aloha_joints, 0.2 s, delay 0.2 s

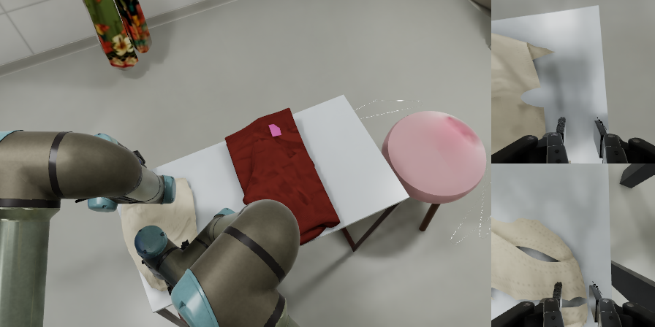R joints 136 -21 89 -154 -87 -59, 321 247 38, -11 -2 -99, -96 -27 11, 33. L joints 85 -18 92 -173 -101 76, 650 333 34, 14 -19 -97, 98 18 10, 34. Camera 74 52 1335, 42 -3 -91, -6 -100 0
[1.491, -0.319, 1.608, -3.016, -1.755, 1.318, 0.39, 2.376, -0.366, 1.555, -2.683, -1.519, -1.038, 0.38]

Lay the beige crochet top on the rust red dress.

[1.491, -0.310, 1.600, -3.018, -1.755, 1.319, 0.39, 2.375, -0.356, 1.548, -2.686, -1.519, -1.038, 0.38]
